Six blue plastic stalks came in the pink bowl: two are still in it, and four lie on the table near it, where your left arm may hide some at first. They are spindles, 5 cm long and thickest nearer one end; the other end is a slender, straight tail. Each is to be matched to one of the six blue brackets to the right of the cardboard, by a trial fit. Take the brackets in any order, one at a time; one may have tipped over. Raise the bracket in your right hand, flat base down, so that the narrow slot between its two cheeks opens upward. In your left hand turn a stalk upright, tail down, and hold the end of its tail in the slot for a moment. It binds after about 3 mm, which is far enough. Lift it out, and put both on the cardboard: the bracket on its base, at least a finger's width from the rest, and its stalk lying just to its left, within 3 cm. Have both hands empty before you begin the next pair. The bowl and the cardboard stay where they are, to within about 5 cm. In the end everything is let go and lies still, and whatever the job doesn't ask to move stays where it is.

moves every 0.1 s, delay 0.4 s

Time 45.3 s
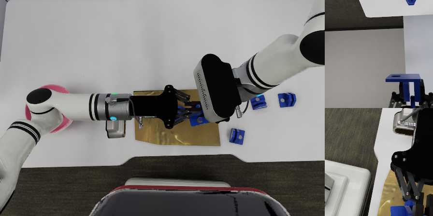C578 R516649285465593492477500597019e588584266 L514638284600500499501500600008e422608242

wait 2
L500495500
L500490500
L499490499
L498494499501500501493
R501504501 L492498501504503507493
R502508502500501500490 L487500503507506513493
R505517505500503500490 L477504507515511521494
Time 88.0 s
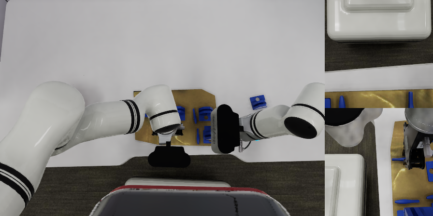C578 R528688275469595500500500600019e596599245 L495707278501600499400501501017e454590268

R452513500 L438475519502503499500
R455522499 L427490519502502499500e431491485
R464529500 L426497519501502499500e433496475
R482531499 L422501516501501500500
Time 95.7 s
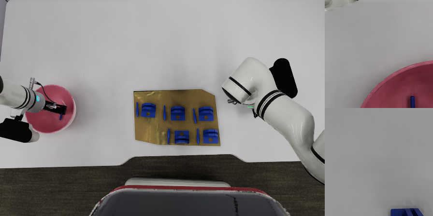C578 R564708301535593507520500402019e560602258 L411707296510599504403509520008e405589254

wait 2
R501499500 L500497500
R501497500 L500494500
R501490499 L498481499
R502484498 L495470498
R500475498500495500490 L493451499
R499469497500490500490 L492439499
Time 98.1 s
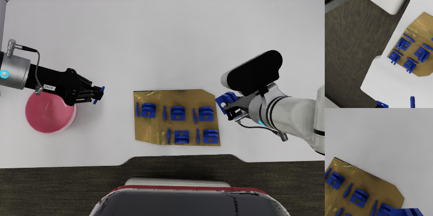C578 R533656291480594529583500556019e602573262 L465634290581558491472551581008e391575247

R477496494499460500490 L561501491520500474494
R477498493499464501490 L561501489518499477494
R482500492499475501490e480510512 L549500491513498484494
R487500494499485500490 L540499494507498489494
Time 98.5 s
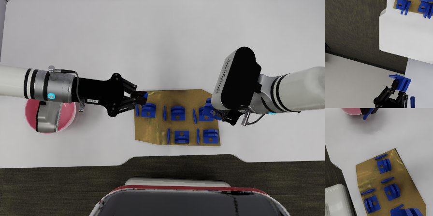C578 R524649288466593510526499596019e603561266 L488634288597524494499527596008e403594244

R494501495499492500490 L523499498504498495494
R497500497 L513499498
L503501499
L501502498
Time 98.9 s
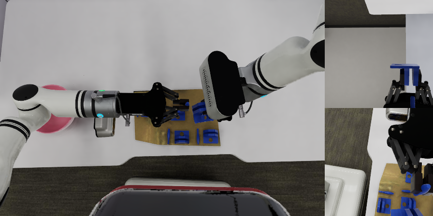C578 R517648286465593494482499598019e595561271 L509635285600497499501502600008e421607242

L500502499
L500502499
L500502499
hold
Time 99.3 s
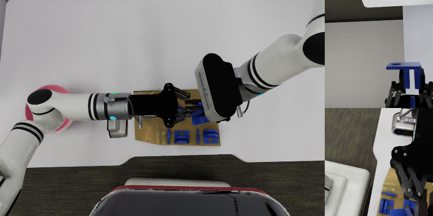C578 R516649286465593492478500598019e594562272 L514634284600494500500499600008e424609242

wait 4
L501500501
L501501501
L501502501
L501502501
hold
L501500501
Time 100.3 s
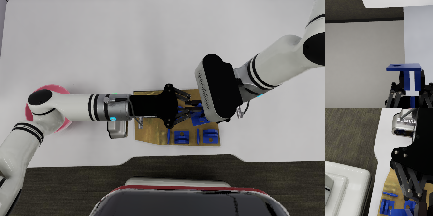C578 R516649285465593492478500597019e594562272 L514635284600495500500500600008e425609242

L500501501
L500502501
hold
L500501501
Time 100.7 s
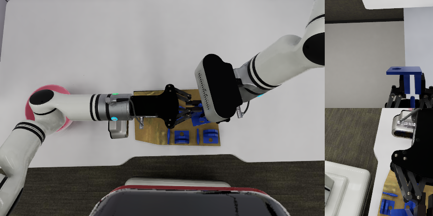C578 R516649285465593492478500597019e594562272 L514636284600495500500500600008e425609242

Le499497506
L500500501e499497506
L499501502
L499503502
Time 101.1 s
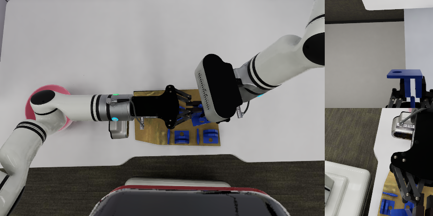C578 R516649285465593492478500597019e594562272 L514637284600495499501500600008e426609243

L499502501
L500501501
L500501501
hold
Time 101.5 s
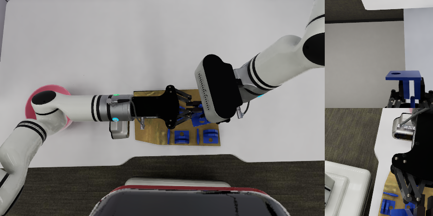C578 R516649285465593492478500597019e594562272 L514637284600495500500500600008e426608244

hold
L500499502
hold
hold
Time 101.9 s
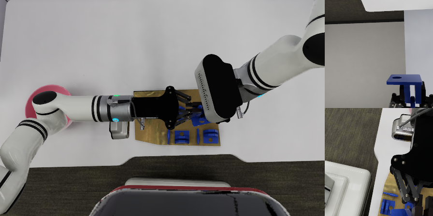C578 R516649285465593492478500597019e594562272 L514638284600495499501500600008e426608245

hold
hold
hold
hold
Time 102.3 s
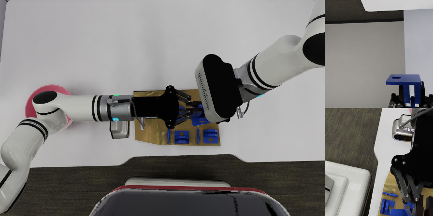C578 R516649285465593492478500597019e594562272 L514638284600495500500500600008e427608245

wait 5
L500494500
L500489500
L498491499499501501494
L497496498
R501504500 L492500498490503508494
R503508499500501500490 L487503497481505515494
R505518498500503500490 L475507498473505526494
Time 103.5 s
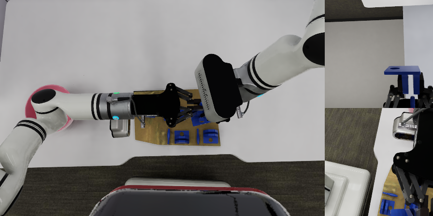C578 R516649285465593492478500597019e594562272 L515635285600494500500500600008e424608244

R506524497500504500490 L468511498465505534494
R507530495499505500490 L462525500465500540494
R506532495499505500490 L461538501467496543494
R506534495500506500490 L460555501472489544494
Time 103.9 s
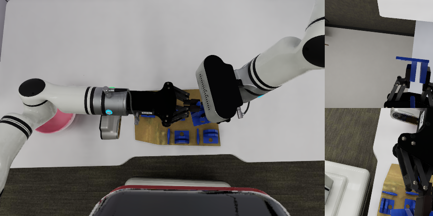C578 R517651285465593493479500598019e594564271 L512634284599508494504524597008e417604244

R504533496500506501490 L462564503477485545494
R502533495500505501490 L462571501483480544494
R501533495500506500490 L465570504488477544494
R499533494499506500490e497528487 L466570503496474541494
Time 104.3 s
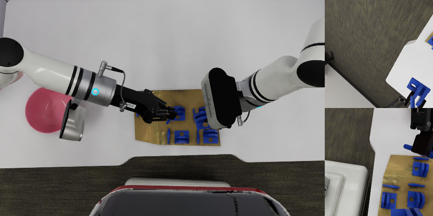C578 R520663284465594495486500599019e596570269 L498647282582553480474567570008e405587256

R498532495499505501490e496528486 L471568504504473539494
R498530493499504501490 L477565500508477532494
R498526494500504501490 L483564501510481527494e549545494
R498516497500503501490 L494549499508491516494e533548481
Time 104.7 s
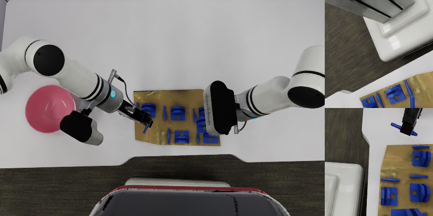C578 R522676283465594498494499600019e596578265 L482677281541589481417545532008e412578268

R499509497 L498537491503496507494
R499504499 L499523493
R499502499 L500515497
L500508498e501513489
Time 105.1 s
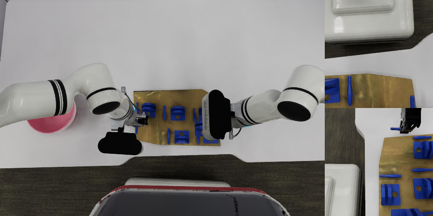C578 R521687282464593500500500600019e595586261 L472701284504600499400504503008e428584272

L498505498e498512489
L497503496499500501514
L498501497499500501510
L499501498500500500507
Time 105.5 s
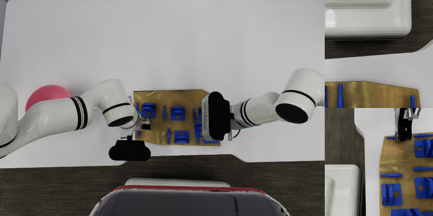C578 R521688281464593500500500600019e594588260 L472709283501600501400501501008e433593267

hold
hold
hold
hold
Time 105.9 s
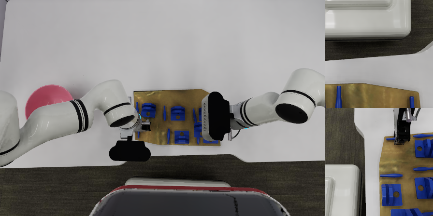C578 R521688281464593500500500600019e594588260 L472710282500600500400500501017e433595265

L499497500
R499500500 L499494500
R492500500 L499479501
R486500500 L499465502
R469499500 L494451506e476481507
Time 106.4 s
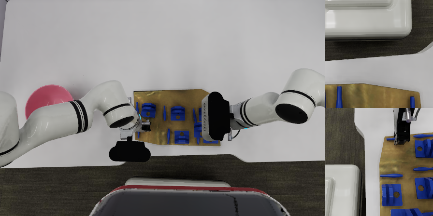C578 R521688281464593500500500600019e594588260 L472710282500600500400500501017e432595265

R456500499 L487445508e472479506
R441501498 L475453510500500501507
R436503498 L468462511500500501507
R440511498 L464477515501499501520
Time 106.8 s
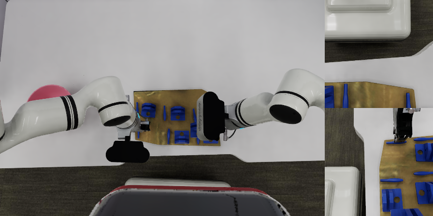C578 R517688282464593500502500600019e590589261 L472700281501600500400501501017e427591267

R449519496 L463490515501499501517
R467526496 L469497511500499501517
R478529496 L476499510500499500508
R491527497 L487500506e491502493
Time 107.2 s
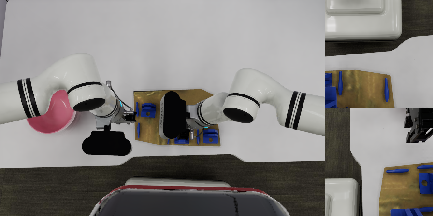C578 R497690282464593501502500600019e574593265 L463683285501600500400501501025e416582268

R494521496 L492500504e495504494
R496513497
R498509498
R498504499
